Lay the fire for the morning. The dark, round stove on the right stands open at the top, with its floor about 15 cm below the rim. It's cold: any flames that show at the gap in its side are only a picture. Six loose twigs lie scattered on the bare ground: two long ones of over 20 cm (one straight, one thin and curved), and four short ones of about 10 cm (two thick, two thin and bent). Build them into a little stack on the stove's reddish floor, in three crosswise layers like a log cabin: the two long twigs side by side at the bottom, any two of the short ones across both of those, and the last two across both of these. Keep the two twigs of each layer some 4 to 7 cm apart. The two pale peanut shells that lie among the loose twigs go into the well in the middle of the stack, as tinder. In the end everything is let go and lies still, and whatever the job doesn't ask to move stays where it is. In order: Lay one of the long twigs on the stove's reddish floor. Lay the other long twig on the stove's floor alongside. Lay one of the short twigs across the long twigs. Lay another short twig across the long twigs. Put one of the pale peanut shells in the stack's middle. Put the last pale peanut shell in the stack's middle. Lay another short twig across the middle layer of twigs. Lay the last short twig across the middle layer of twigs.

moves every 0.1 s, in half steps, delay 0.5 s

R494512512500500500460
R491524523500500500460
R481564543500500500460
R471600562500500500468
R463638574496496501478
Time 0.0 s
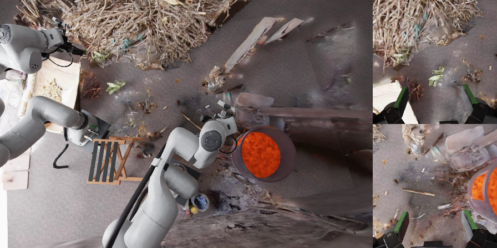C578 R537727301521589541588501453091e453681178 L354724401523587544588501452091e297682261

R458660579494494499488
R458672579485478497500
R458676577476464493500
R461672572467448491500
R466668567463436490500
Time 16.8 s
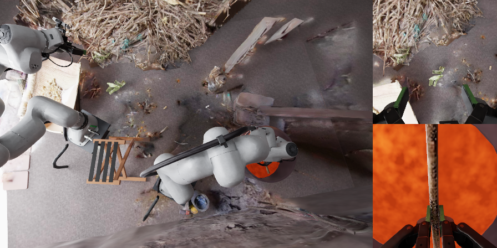C578 R626812264500600500597500523015e533676255 L354724401523587544588501452091e297682261

R496498501
R496498501
R496498501
R496498501
R496498499
R496498499
R496498499
R496498499
R496498499
R496496499500500500518
R496496499500500500518
R496496499500500500518
R496496499500500500509
R496478499
R498460498
R494418501
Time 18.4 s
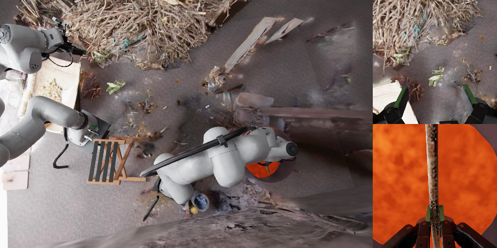C578 R626812264500600500597500523024e532675254 L354724401523587544588501452091e297682261

R488382503
R467352518
R445336537
R416342556496504501493
R396352567496504501493
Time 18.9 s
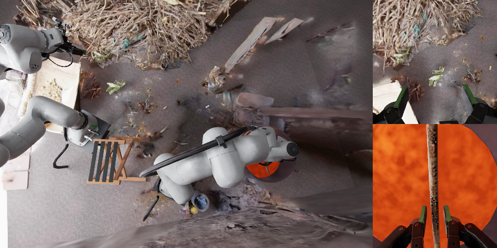C578 R626808265500600501597500523034e529673253 L354724401523587544588501452091e297682261

R379374574
R370392579
R359424583
R352448587498506498500
R345482586497508497500
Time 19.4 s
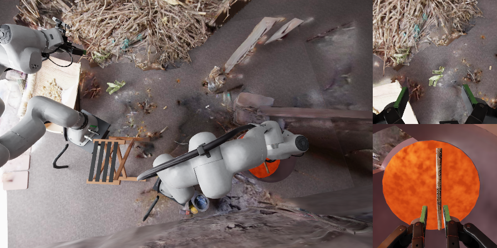C578 R616777274499600501597501524026e512662244 L354724401523587544588501452091e297682261

R343504585495510497500
R344530580495514497500
R350546579497514495500
R357560575499516494500
R361568575499516494500
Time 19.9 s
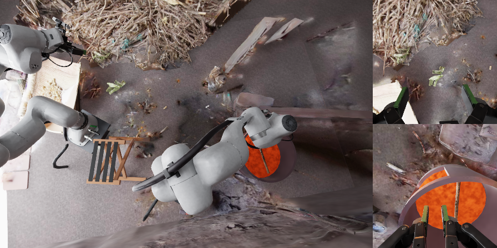C578 R592764291498600502597502523026e496656235 L354724401523587544588501452091e297682261

R363574572501518494500
R363576574501520494500
R361578573503520495500
R359580573503520497500
R359584573503520497500
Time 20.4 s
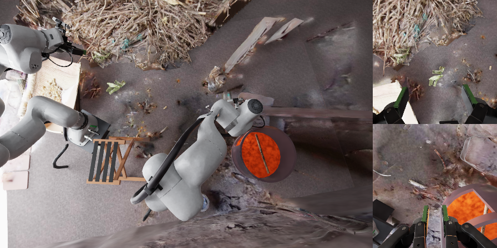C578 R558774308497600499599503517026e487654231 L354724401523587544588501452091e297682261

R359588573502522500500
R355592574502522500500
R355592574500522500500
R350594573500520500500
R348594571500520502500
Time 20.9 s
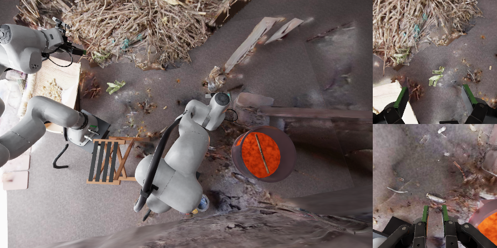C578 R532786319500600499600500508026e485654235 L354724401523587544588501452091e297682261

R346594570500520502500
R346592570500520500500
R344592572500518500500
R340594573500518502500
R336596572500516502500
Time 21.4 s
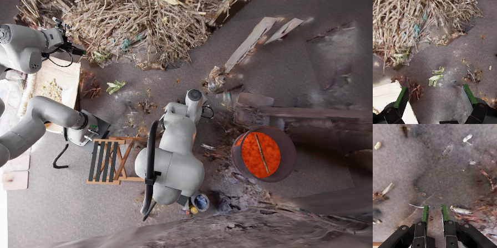C578 R503801329500600500600500497026e485656247 L354724401523587544588501452091e297682261

R335598568500516502500
R335602566500514500500
R336604564500512500500
R338610563500512498500
R340614561500510498500
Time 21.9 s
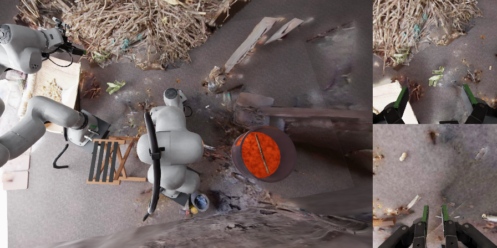C578 R473815337500600500599500488026e483662264 L354724401523587544588501452091e297682261

R345620560500508498500
R349628559502508498500
R377628553502506498500
R402626547501504496500
R439610540
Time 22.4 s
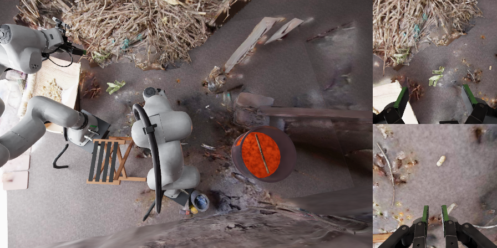C578 R439830345499600499598501482026e472675283 L354724401523587544588501452091e297682261

R467596534
R486570530503502497500
R495548524505502497500
R498534519505502497500
R497526515503502497500
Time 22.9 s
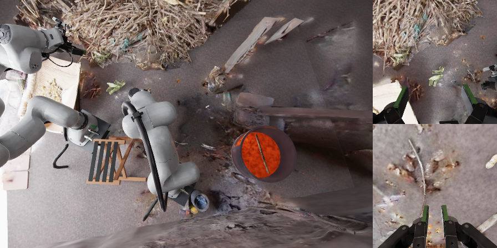C578 R418846349498600498598501480026e461688293 L354724401523587544588501452091e297682261

R497524513
R496524511
R498524509
R497518505
R497512505
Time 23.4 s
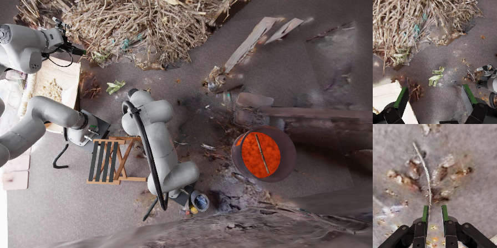C578 R417851351498600499598501480026e457695296 L354724401523587544588501452091e297682261

R498504502
hold
R502494500
R502494500
R502494498
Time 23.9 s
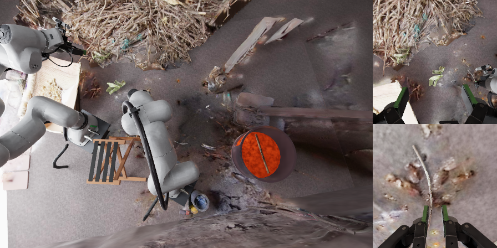C578 R416855352500600500598500479026e456697297 L354724401523587544588501452091e297682261

R502494498
R502496498
R502496498
R502496498
R502496498
R502496498
R502496498
R503496497
R503496497
R503496495
R503498495
R503498495
R503500495
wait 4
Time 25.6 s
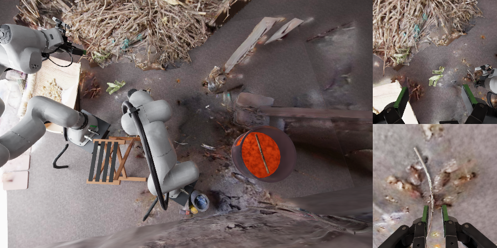C578 R416854353500600500598500479026e456698297 L354724401523587544588501452091e297682261

hold
R494496501500502500500
R490498502
R488510503500504500500
R486520501
R484530502500506498500
R484532502
R486540503
R488544509
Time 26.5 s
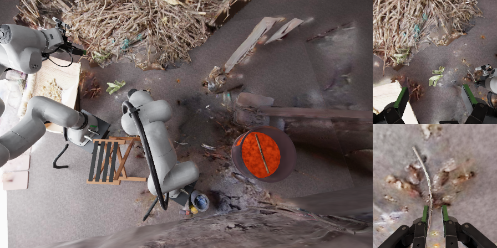C578 R417854352500600500598500479026e456698297 L354724401523587544588501452091e297682261

R491546514
R489546517
R489546517
R487540517
R487536517
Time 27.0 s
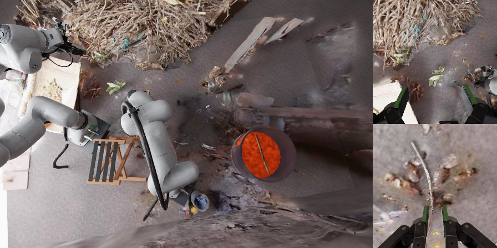C578 R416856350500600499597499478026e455699298 L354724401523587544588501452091e297682261

R487532517
R487530517
R489530517
R489532517
R489532515
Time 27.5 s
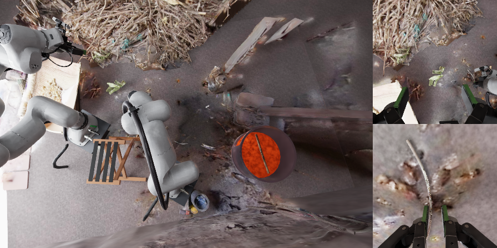C578 R416860350500600498597499477026e454702299 L354724401523587544588501452091e297682261

R489532515
R489532515504502499474
R489532515504502499474
R489532515502502500477
R492534512502502500487
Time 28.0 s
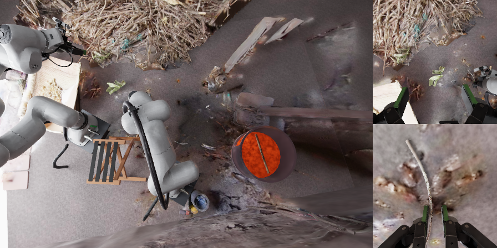C578 R416861351500600498597499477026e454703299 L354724401523587544588501452091e297682261

R492534512
R492532512
R492532512
R492532512
R492532512
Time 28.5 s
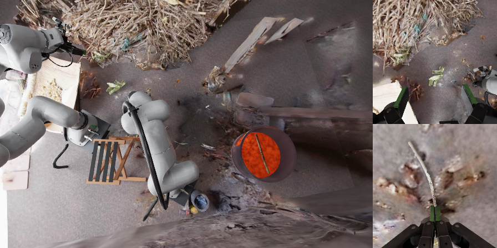C578 R416862351500600499597500478004e454703299 L354724401523587544588501452091e297682261

R492532512
R492532512
R492532512
R492532512
R492530512
R492530512
R500500500500500500496
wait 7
R502480500
R502460500
R531428493
R562400484
R608382471
R645374461498496498496
R667376450496494499496
R673380440496492501496
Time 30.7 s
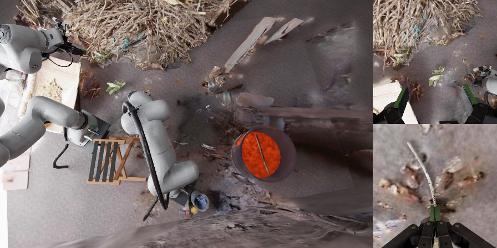C578 R416859352500600500597500477004e456700298 L354724401523587544588501452091e297682261

R670386435496488501496
R665392434498486500496
R663394432498486500496
R661396433498484500496
R661396431498482500496
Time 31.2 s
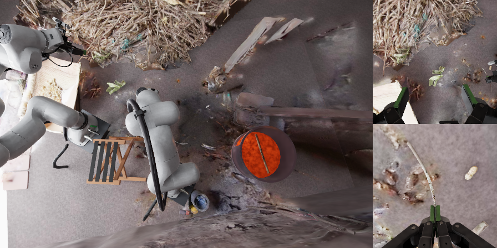C578 R440841350500600500597500478004e468684291 L354724401523587544588501452091e297682261

R660396429498480498496
R658396427500480498496
R655394426500480498496
R653394422500478498496
R650392421500478498496
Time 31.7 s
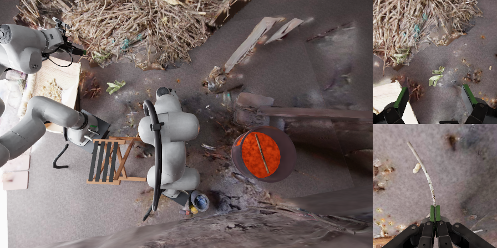C578 R475824341499600499599501486004e485668274 L354724401523587544588501452091e297682261

R647392417500478498496
R647392417500478498496
R645392414502478498496
R642394412502478498496
R639394409502480498496
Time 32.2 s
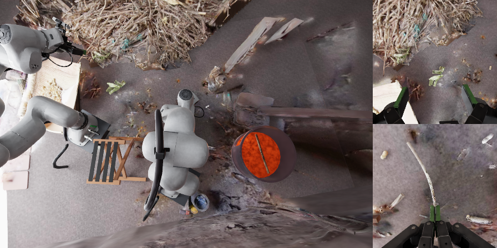C578 R503809331499600499600501495004e489659255 L354724401523587544588501452091e297682261

R641396407500480498496
R642398404500482498496
R647400405498482498496
R649402405497484497496
R650406402497484497496
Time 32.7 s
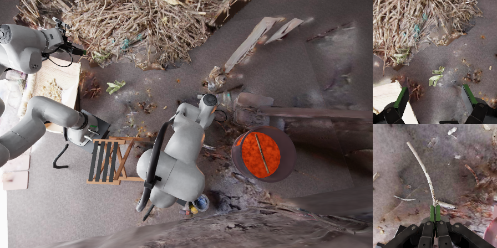C578 R532791317499600500600501507004e485655236 L354724401523587544588501452091e297682261

R652412400497486497496
R653418396495488497496
R656428393495492497496
R658438390494494499496
R663458387492496500496
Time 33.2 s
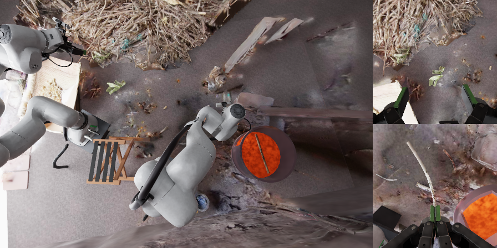C578 R558775299499600501599501516004e483654225 L354724401523587544588501452091e297682261

R667476384492496500496
R660512392490496500496
R652540400490496502496
R625586427492496502496
R605622448494496501496
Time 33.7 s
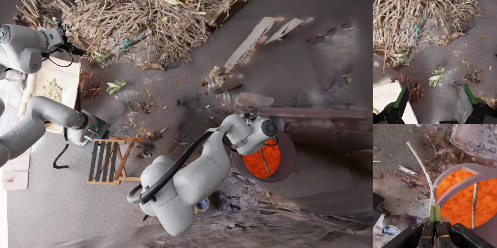C578 R585762279500600503598499519004e487655224 L354724401523587544588501452091e297682261

R575658471494496499496
R554680484494498499496
R539674491494498499496
R525664494
R520632496
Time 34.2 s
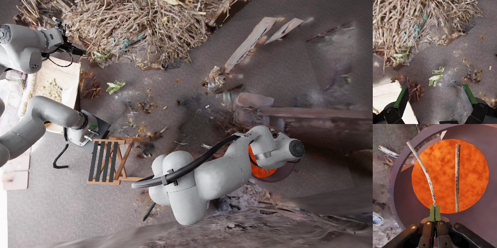C578 R607770261500600502598499519004e500657233 L354724401523587544588501452091e297682261

R518604498
R518572498
R518552500
R518536500
R519528502
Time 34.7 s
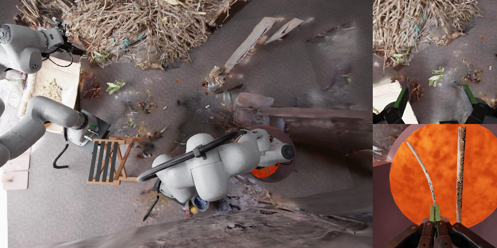C578 R611801260499600499598501519004e517664247 L354724401523587544588501452091e297682261

R519518502
R519510502
R521506503
R521504503
R519504504
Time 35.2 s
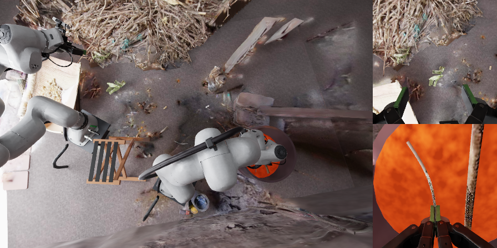C578 R611812259499600498598501519004e524669252 L354724401523587544588501452091e297682261

R519504502
R515504501
R510504500
R506502501
hold
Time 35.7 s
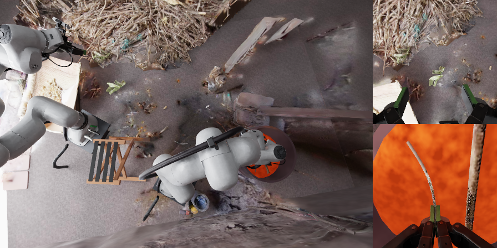C578 R612813259500600499598501520004e525670253 L354724401523587544588501452091e297682261

hold
hold
hold
hold
R498498500500500500518
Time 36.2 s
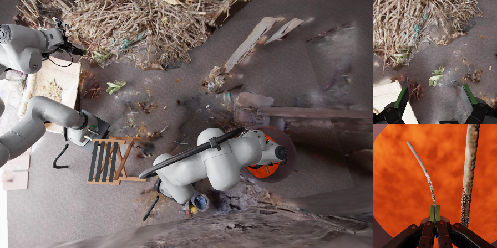C578 R614814259500600499598500520004e527670252 L354724401523587544588501452091e297682261

R498498500500500500518
R498498500500500500516
R498498498500500500506
R498480498
R498460498
R496416501
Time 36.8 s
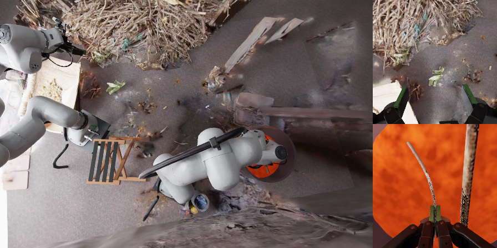C578 R614814259500600499598500520015e527670252 L354724401523587544588501452091e297682261

R491376504
R476340522
R462318541
R442316562500504502530
R428324574498504502530
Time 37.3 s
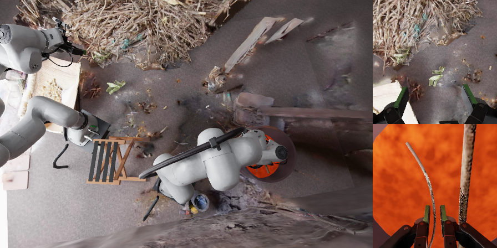C578 R615811260501600499598499521022e524669251 L354724401523587544588501452091e297682261

R408346582498510502527
R396364585497514503518
R380398587497534503508
R367428581496550501500
R364468568496566501500
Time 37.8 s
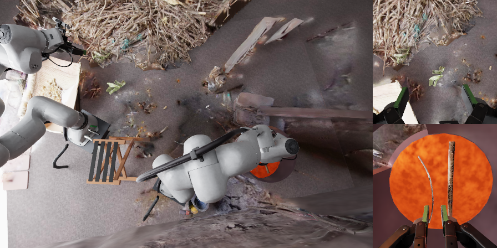C578 R612782269501600501597499522034e510660243 L354724401523587544588501452091e297682261

R362494554496576501500
R371518537496580501500
R379532525496582499500
R391544516496584499500
R398554513497584497500
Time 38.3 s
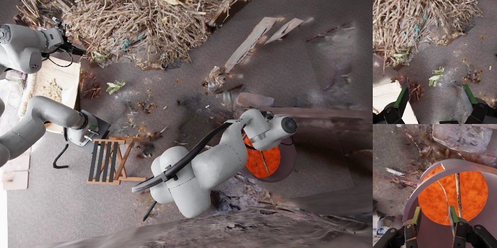C578 R594762289500600502600500502052e495655234 L354724401523587544588501452091e297682261

R403562508497584497500
R407570505497584497500
R411578498499586496500
R414584493499586496500
R420590483502586498500
